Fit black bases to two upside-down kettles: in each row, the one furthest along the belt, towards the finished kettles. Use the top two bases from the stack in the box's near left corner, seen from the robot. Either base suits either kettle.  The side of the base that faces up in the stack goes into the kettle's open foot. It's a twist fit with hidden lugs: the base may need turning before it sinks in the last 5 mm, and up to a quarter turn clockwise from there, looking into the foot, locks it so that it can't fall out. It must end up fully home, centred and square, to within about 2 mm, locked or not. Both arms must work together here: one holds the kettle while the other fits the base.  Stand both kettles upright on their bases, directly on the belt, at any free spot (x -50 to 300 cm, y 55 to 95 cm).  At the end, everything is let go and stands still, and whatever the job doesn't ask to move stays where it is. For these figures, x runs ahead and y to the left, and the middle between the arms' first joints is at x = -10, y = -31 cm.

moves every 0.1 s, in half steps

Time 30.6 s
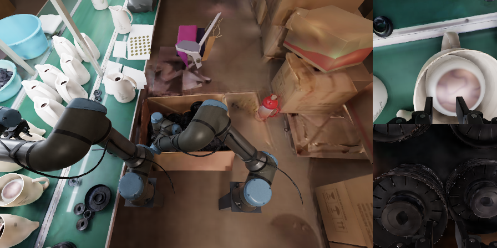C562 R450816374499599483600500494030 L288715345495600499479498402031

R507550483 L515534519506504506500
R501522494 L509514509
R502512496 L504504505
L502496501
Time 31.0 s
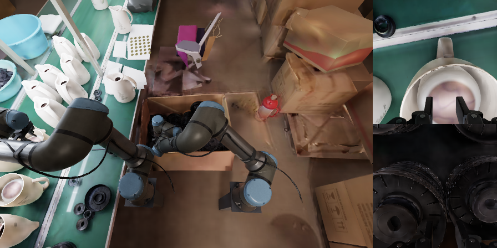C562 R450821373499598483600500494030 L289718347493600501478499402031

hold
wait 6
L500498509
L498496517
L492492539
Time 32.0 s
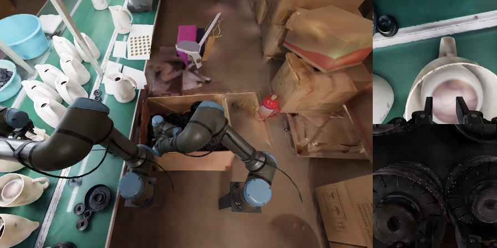C562 R450821372499598483600500494030 L289717349493600501478500402031

L488494552
L484500564
L484508562
L489512546
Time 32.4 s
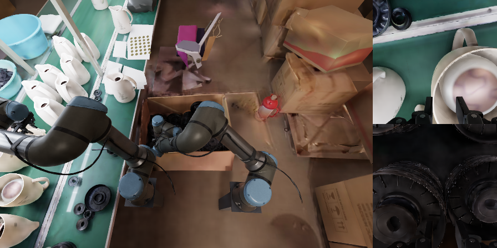C562 R450821372499598483600500494030 L286717360493600501478500402031

L494512533
L496508512
L497506505
L498504499
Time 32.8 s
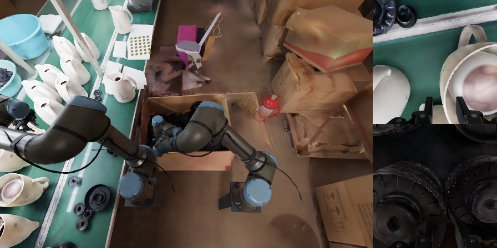C562 R450821372499598483600500494030 L286717363493600501478500402031

L498504499
L498504499
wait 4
R500502500 L500508500
R501506498 L500516500
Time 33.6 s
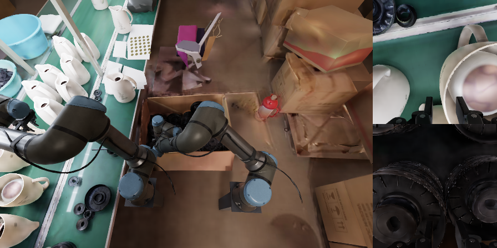C562 R450821372499598483600500494030 L286718362493600501478499402031

R499516497 L499530502
R500522496 L499540502
R497520496 L499538502
R497512496 L501530503
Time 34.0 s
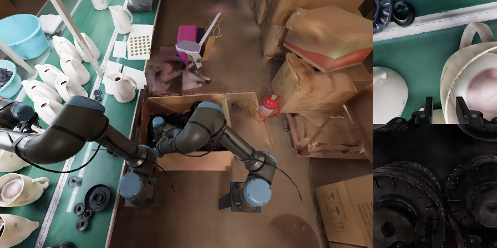C562 R451824372499598483600500494030 L285724363493600501478499402031

R496506498 L501514503
L501508503
R498500499500500500470 L502500501500502500470
R498498499500500500470 L502500501500502500470
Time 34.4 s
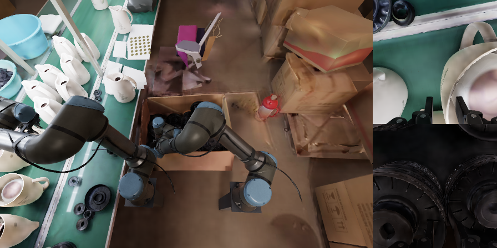C562 R451825372499598483600500494020 L285726363493600501478499403022

R498498499500500500472 L502498501500502500470
R498496499500500500488 L502496501500500500487
R497490501 L502492501
R497482501 L502488501
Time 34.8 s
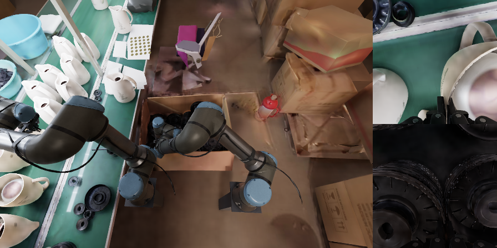C562 R451825372499598483600500494005 L286726363493600501477499403005

R502460505 L500476500
R507442508 L497466501
R525420525 L499458502
R539408537 L499458502
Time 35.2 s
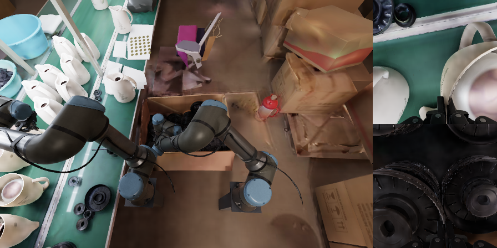C562 R453814374499598482600500494005 L286721363494600501477499403005

R544390549 L510456507500496500496
R539380551 L518456512498492499496
R520364552500504500496 L531456522497486496496
R505354550 L537456525496484495496
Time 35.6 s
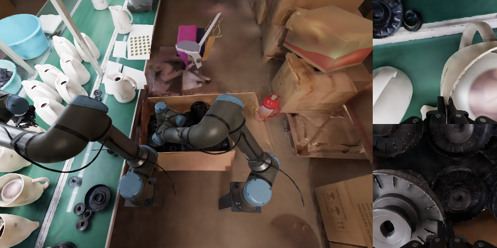C562 R459793382499598482600499493005 L289714365495600499483499401005

R490344547502508501496 L542456527496482495496
R491344545502506501496 L542456527496482495496
R474356547502508501496 L546456529496480495496
R460370549500508500496 L545456531496480495496
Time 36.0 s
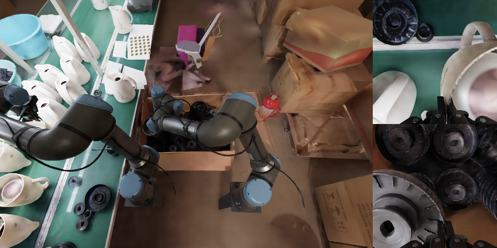C562 R455766390499598483599500489005 L297707371499600496495496400005

R418406551500510500496 L554460534496474498496
R392434553500512500496 L558462536498470499496
R367466553500512500496 L565464540500464500496
R361472550500512500496 L567466541500464500496
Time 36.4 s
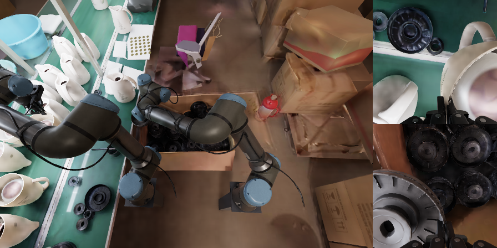C562 R436754400497599483598500482005 L308701377502600495514495401005

R371496541500508500496 L569466544501462503496
R384514530 L569466544501462503496
R414538515 L570466543500462500496
R435546506 L569466540500462500496
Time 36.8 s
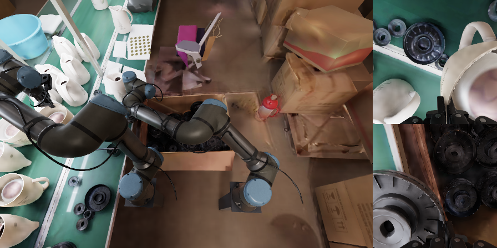C562 R416756405496599483598500480005 L320695385502600495537495407005

R470550502 L567466541500464500496
R484542500 L565468540502464501496
R497528501 L547476530500474500496
R500522500 L534482521502482501496
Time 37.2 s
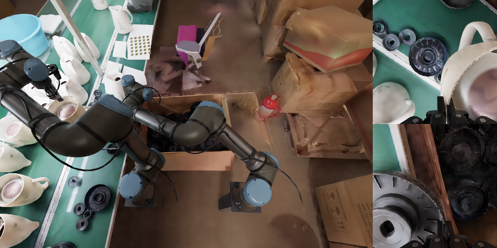C562 R413763405496599483598500480005 L331691391503600496555495417005

R500512500500502500524 L515490510500492500496
R501508498500502500524 L507496504
R503504499498502499523
R502500501500500500511
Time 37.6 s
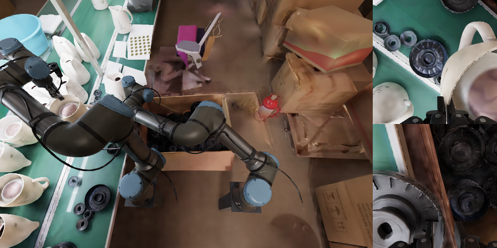C562 R413764405496598483598500479028 L332690392503600496557495418005

R500498500
R502504501
hold
hold
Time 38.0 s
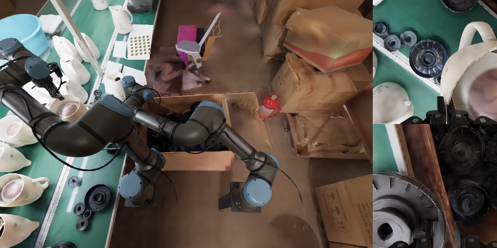C562 R413764405496599483598500479028 L332690392503600496557495418005

hold
hold
hold
hold
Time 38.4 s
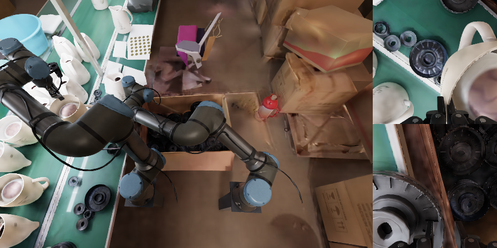C562 R413764405496599483598500479028 L332690392503600496557495418005

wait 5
R501488503 L513500505500498500496
R502476505 L527502510500494500496
R518454512507494504500 L563504523500486500496
R534440521516490509500 L588504532500480500496
